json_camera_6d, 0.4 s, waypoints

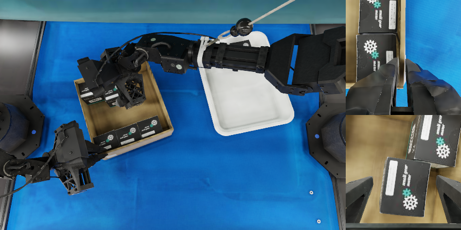R -163 -66 671, -52 35 78, -46 -88 9, 68. L -173 94 608, 62 0 79, 33 91 -25, 6. Camera 687, -1 -28 -96
{"right": {"position": [-0.163, -0.066, 0.671], "rotation": [-0.723, 0.311, -0.617, -0.459, -0.884, 0.093], "gripper": 0.068}, "left": {"position": [-0.173, 0.094, 0.608], "rotation": [0.717, -0.414, -0.561, 0.326, 0.910, -0.255], "gripper": 0.006}}

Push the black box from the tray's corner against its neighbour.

{"right": {"position": [-0.167, -0.052, 0.659], "rotation": [-0.545, 0.740, -0.394, -0.693, -0.662, -0.284], "gripper": 0.070}, "left": {"position": [-0.172, 0.094, 0.608], "rotation": [0.717, -0.413, -0.562, 0.325, 0.911, -0.254], "gripper": 0.002}}
